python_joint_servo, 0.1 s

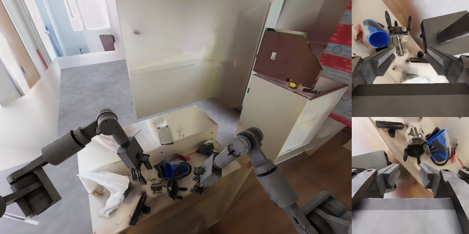R joints 130 -90 -100 -88 27 103 -37, 521 -85 200, 17 34 -93, 96 -25 9, 42. L joints 39 84 -53 -79 -54 94 40, 558 131 216, -6 -33 -94, -98 19 0, 65. Torso joints 117. Base. Camera 103 1 899, 80 0 -60, 0 -100 0
right.servo_j([2.266, -1.578, -1.738, -1.534, 0.463, 1.790, -0.648])
right.gripper.move(0.042)
left.servo_j([0.679, 1.461, -0.928, -1.375, -0.937, 1.646, 0.690])
left.gripper.move(0.065)
torso.move(0.117)
base.move(0.000, 0.000, 0.000)

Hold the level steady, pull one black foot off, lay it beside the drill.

right.gripper.move(0.041)
base.move(0.008, -0.005, 0.008)
